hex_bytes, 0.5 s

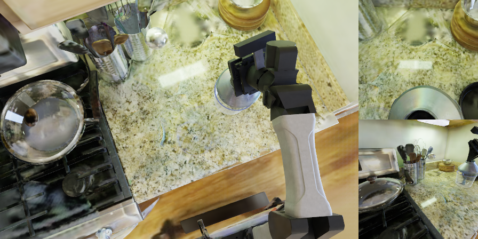R 173 699 283, -29 72 63, 91 0 42, 53. Camera 903, 0 97 23, 100 0 0

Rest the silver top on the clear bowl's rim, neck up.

7A17FF866800800800D3D
